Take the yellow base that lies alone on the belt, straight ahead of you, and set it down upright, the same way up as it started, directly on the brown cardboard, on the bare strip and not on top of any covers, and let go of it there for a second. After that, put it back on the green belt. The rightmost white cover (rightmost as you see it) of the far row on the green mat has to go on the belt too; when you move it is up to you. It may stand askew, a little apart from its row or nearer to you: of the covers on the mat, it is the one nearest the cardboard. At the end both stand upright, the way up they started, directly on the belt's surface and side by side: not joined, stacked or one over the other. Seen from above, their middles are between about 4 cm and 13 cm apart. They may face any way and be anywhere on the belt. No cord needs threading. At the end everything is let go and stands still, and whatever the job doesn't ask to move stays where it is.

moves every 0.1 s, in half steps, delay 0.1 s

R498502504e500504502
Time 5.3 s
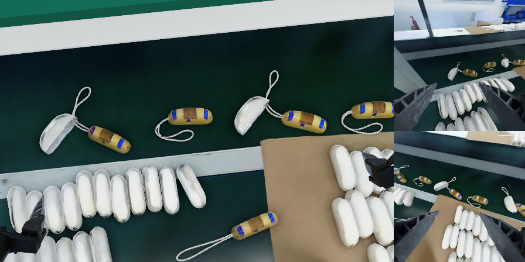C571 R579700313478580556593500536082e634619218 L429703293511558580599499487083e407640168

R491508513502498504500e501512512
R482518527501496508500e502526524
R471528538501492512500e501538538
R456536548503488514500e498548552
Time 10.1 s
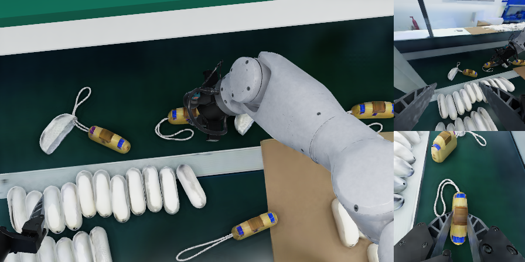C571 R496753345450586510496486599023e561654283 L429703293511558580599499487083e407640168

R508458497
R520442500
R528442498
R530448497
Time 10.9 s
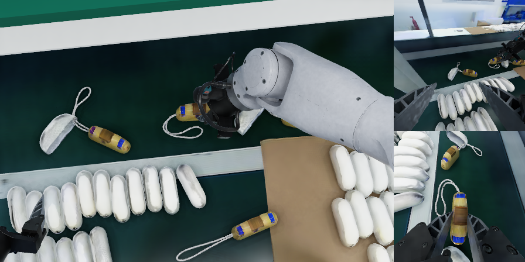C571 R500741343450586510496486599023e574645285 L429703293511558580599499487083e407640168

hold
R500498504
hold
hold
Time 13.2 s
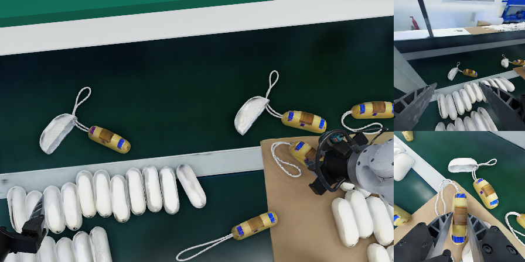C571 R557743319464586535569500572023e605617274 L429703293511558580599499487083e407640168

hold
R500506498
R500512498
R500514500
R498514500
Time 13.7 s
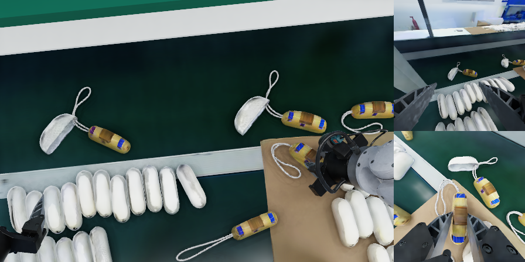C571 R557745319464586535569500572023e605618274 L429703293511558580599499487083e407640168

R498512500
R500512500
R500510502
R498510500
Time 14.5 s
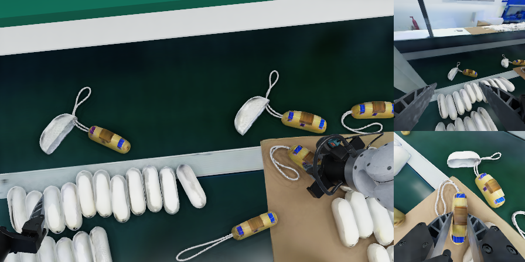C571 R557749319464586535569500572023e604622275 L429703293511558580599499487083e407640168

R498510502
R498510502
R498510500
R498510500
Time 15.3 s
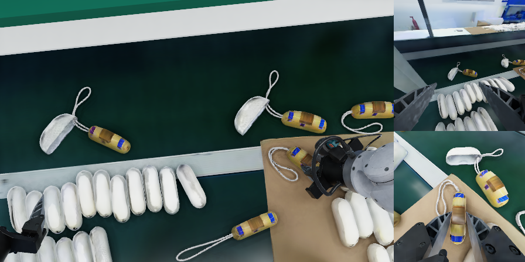C571 R557751319464587535569500572042e603623276 L429703293511558580599499487083e407640168

hold
hold
hold
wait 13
R500500500500500500460
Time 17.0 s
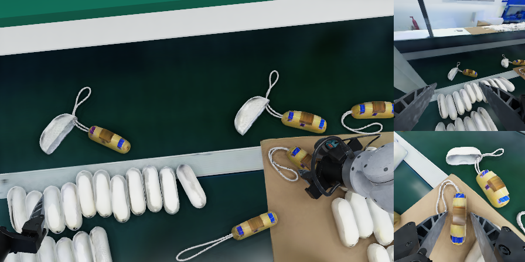C571 R556751319464587535569500572044e603624276 L429703293511558580599499487083e407640168

R500500500500500500460
R500500500500500500471
R500500500500500500480
R500500500500500500480
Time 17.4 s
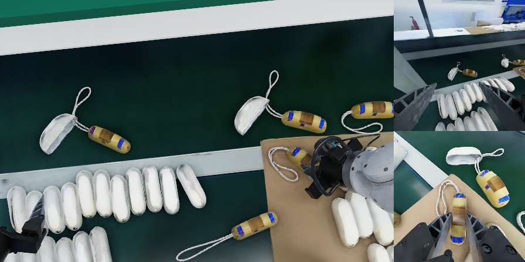C571 R556751319464587535569500572022e603623276 L429703293511558580599499487083e407640168

R500500500500500500480
R500488500
R500476500
R492450505
R481432508
R469430515
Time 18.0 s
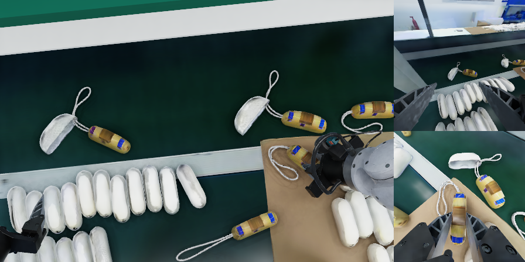C571 R554743319464587534569500572022e604618275 L429703293511558580599499487083e407640168

R462440519
R475466512
R488486505
hold
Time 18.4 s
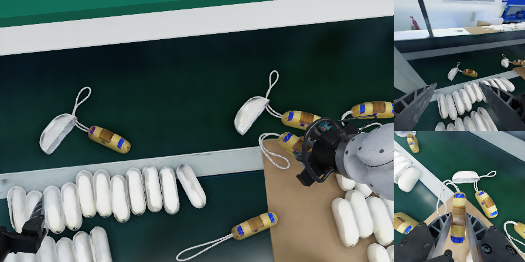C571 R550736321464586535569500572022e604613274 L429703293511558580599499487083e407640168

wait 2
R499500514502500498490e494500505
R490502549508506495490e474508520
R472506594515516491490e449520538
R442508621519522490490e422536550
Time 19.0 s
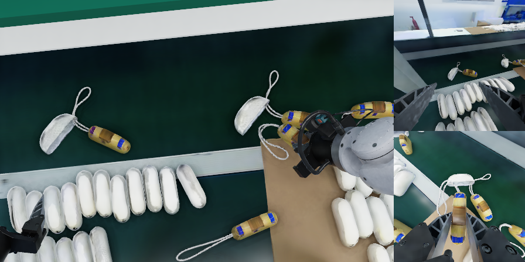C571 R548736332470586542574493567022e597615278 L429703293511558580599499487083e407640168

R407508627521524492490e399552554
R366512611518528500490e382566548
R337520578514534505490e370580537
R319532533503538510490e366588521
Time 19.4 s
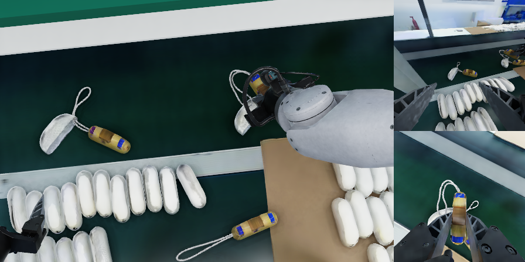C571 R527737357485579559588483544022e577627286 L429703293511558580599499487083e407640168

R316542486491540515490e371590503
R331546452485538517490e383582488
R357546430479532516490e401570480
R392538429479524512490e426552478
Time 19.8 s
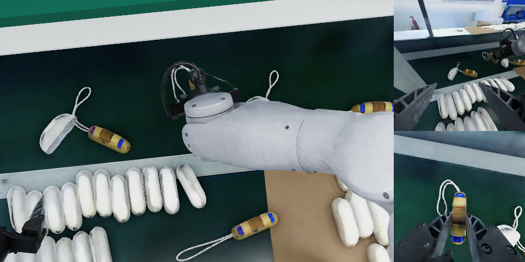C571 R495745350493584554598496518022e556641286 L429703293511558580599499487083e407640168

R434524452487514507490e453532484
R472512478494506501490e479514492
R494504496
hold
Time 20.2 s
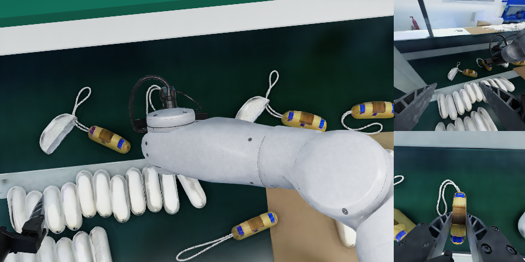C571 R487748344495587550599499511022e548646284 L429703293511558580599499487083e407640168

hold
hold
R500512500
R500524500
R500532498
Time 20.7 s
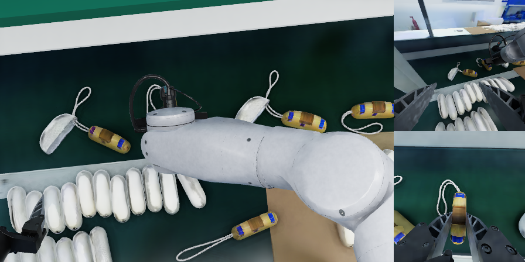C571 R487750344495587549599500510022e547648283 L429703293511558580599499487083e407640168

R500524498
R500516498
R498510500
R500506500502498500518
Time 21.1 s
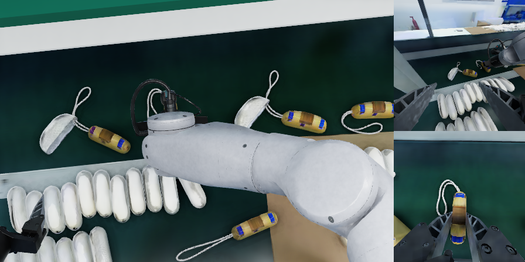C571 R487753344495587549599500510022e546650282 L429703293511558580599499487083e407640168

R500502500502498500518
R500502500500498500514
hold
hold
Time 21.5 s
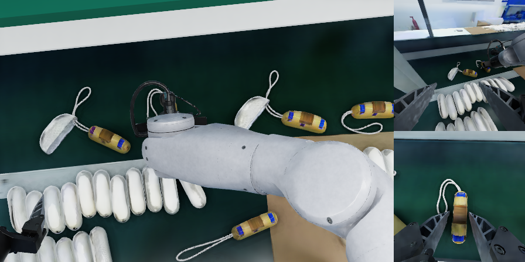C571 R486753344495587550599500511038e546650282 L429703293511558580599499487083e407640168

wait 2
R502488500
R502474500
R503448492
R502432480
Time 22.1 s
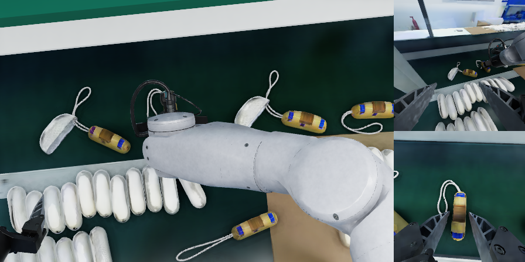C571 R487749343495587550599499512038e548647283 L429703293511558580599499487083e407640168

R504436472
R511448467
R508470481
R502488496
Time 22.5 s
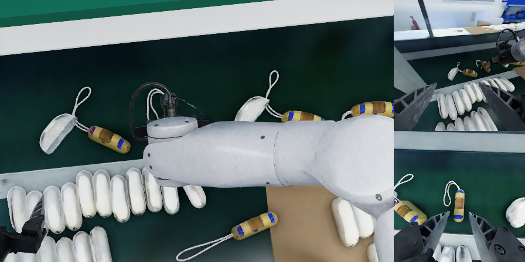C571 R488739337494587550599500512038e553640286 L429703293511558580599499487083e407640168

R502496502
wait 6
R503502490500496500500e508498501
R511506465498484498500e524490504
R522510432494468496500e542480508
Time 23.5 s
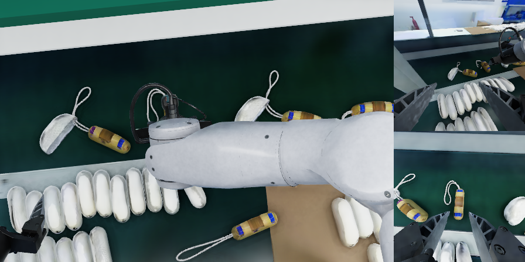C571 R489739334492587549599499516038e557637287 L429703293511558580599499487083e407640168

R532512404492460495500e556472507
R539510391490460497500e558472505
R537506395488468499500e552474502
R528502428490480499500e536484499
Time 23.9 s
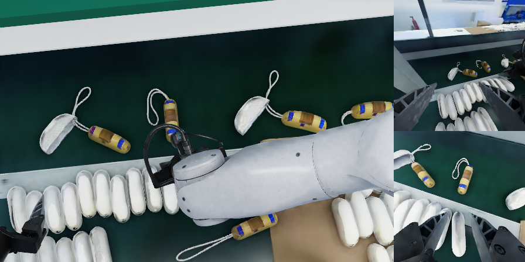C571 R495741313482590540591499542038e565633288 L429703293511558580599499487083e407640168

R513500471496490500500e516492499
R504500496
hold
hold
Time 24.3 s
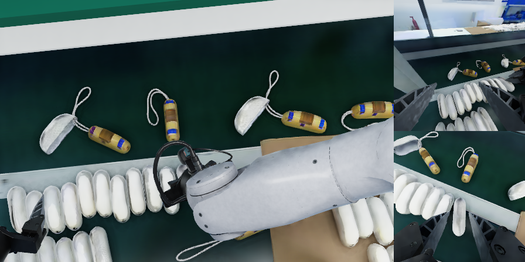C571 R496741309480591537589500546038e569632288 L429703293511558580599499487083e407640168

hold
R502512496
R505522492
R505530490
R501532492
R501532494
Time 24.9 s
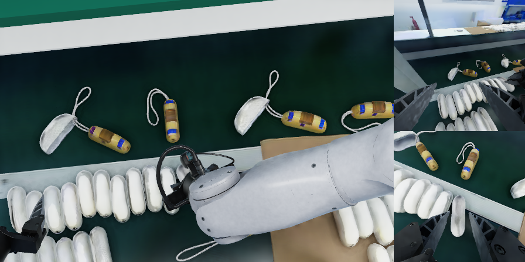C571 R497746309480591538589500546038e568634288 L429703293511558580599499487083e407640168

R501530494
R499524494
R498518496
R498510498500498500462
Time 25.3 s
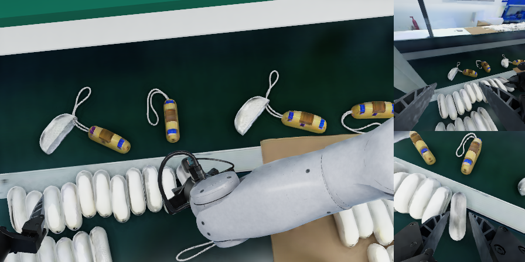C571 R498751308480591537589500546038e567637287 L429703293511558580599499487083e407640168

R498504500500498500462
R498502500500498500474
R498500500500500500474
R498500498500500500474
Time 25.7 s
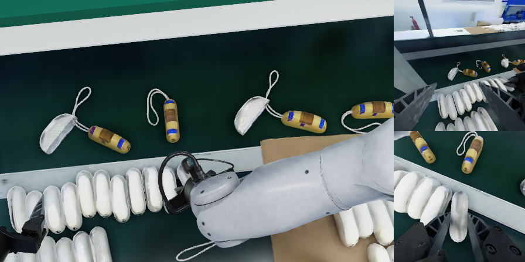C571 R498751308480591537588500547027e567637287 L429703293511558580599499487083e407640168

R498488498
R498476500
R503458508
R511446517
R514446525
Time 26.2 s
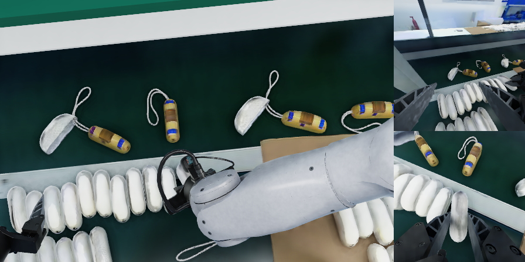C571 R498744308480591537588500547027e569633288 L429703293511558580599499487083e407640168

R516450529
R510472519
R503488510
hold
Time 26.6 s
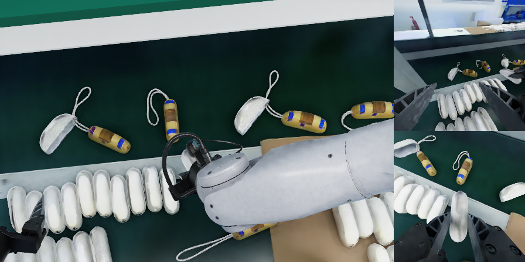C571 R500738312480591537588500547027e572629288 L429703293511558580599499487083e407640168

hold
R499502508500502500490e498502500
R501510532500508500490e490512501
R501522564502518498490e480524500
R501528586502524498490e470534501
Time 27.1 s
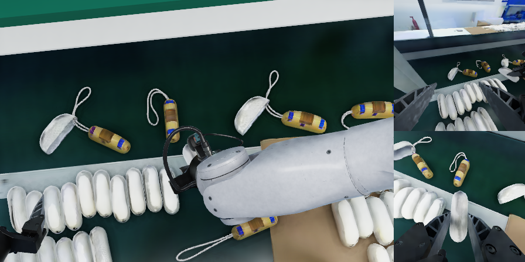C571 R501740319483591539591499541027e570631288 L429703293511558580599499487083e407640168

R502532595500528498490e464540499
R506532595500530500490e462544497
R507530587500530502490e462542495
R508526573500528502490e466538493
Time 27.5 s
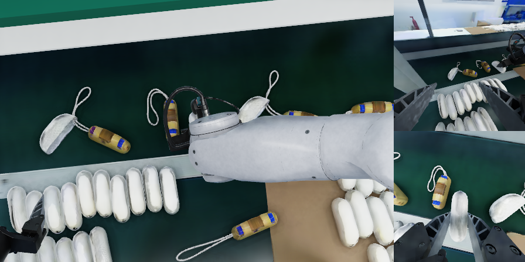C571 R503746338492591541598499521027e564638287 L429703293511558580599499487083e407640168

R505518555500522502490e472532494
R503512530500512502490e484520495
R499506510e494508497
hold
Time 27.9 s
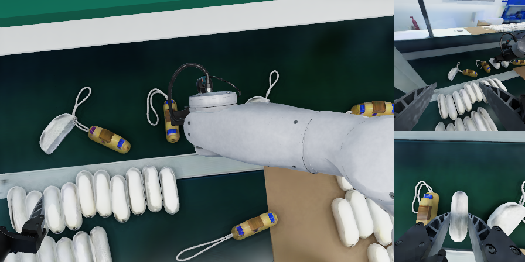C571 R504748346496590542599499511027e560642286 L429703293511558580599499487083e407640168

R496502498
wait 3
R498512500
R500524500
R500518498
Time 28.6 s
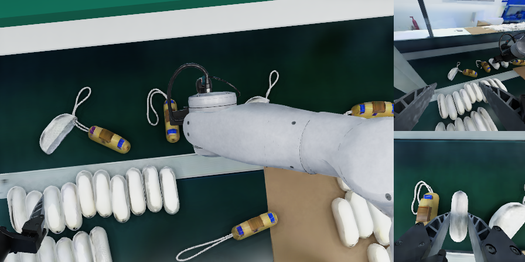C571 R503751346495591542599500510027e560644286 L429703293511558580599499487083e407640168

R502512498
R502508500
R502508500500500500516
R502504500500500500516
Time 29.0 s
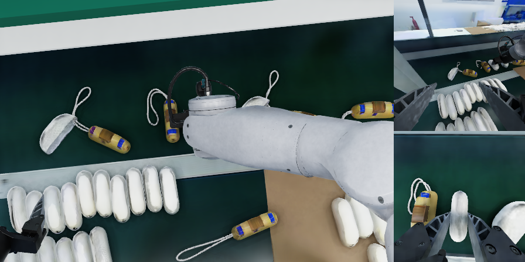C571 R504752346495591542599501510029e559645286 L429703293511558580599499487083e407640168

R502500500500500498513
hold
hold
hold
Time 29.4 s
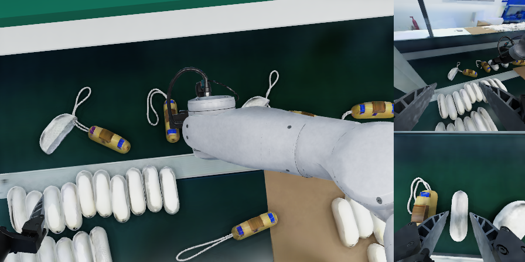C571 R504753346496591542599500510042e559644286 L429703293511558580599499487083e407640168

hold
R502484502
R502468502
R504438482500500502515
R505414462500500502515
R507408444502500502534
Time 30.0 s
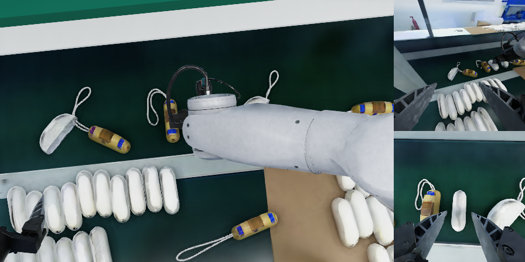C571 R504742341496591541599500511055e564638287 L429703293511558580599499487083e407640168

R508412434502500502528
R506448456500500500515
R501480490
hold
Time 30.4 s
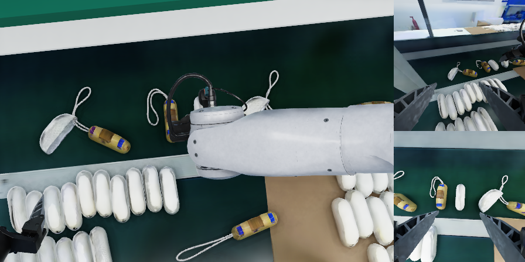C571 R505731333496591542599500511082e571629288 L429703293511558580599499487083e407640168

hold
hold
hold
hold
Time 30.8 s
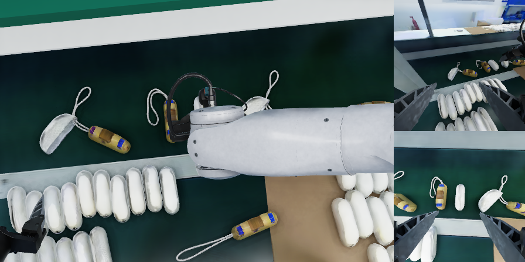C571 R505731333496591542599500511082e571629288 L429703293511558580599499487083e407640168

hold
hold
hold
hold
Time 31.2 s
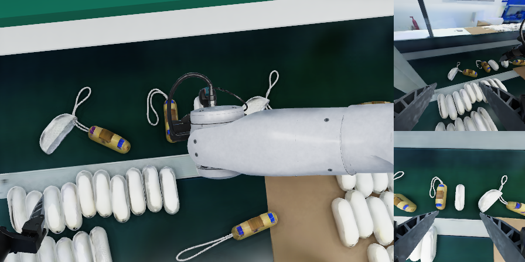C571 R505731333496591542599500510082e571629288 L429703293511558580599499487083e407640168

hold
hold
hold
hold
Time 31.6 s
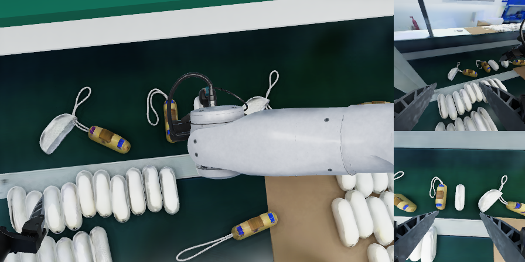C571 R505731333496591542599500510082e571629288 L429703293511558580599499487083e407640168

done
